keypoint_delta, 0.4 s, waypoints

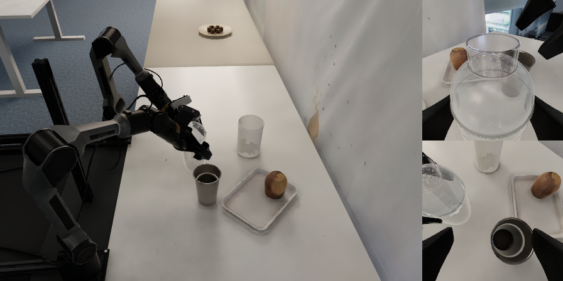R -42 650 758, 46 79 41, 73 -7 -68, 99. L -58 703 879, 62 32 -71, -76 2 -65, 86. Camera 851, 0 63 77, 100 -1 0

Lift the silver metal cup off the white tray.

R473588417551447537532461506 L494496607613494589506497570
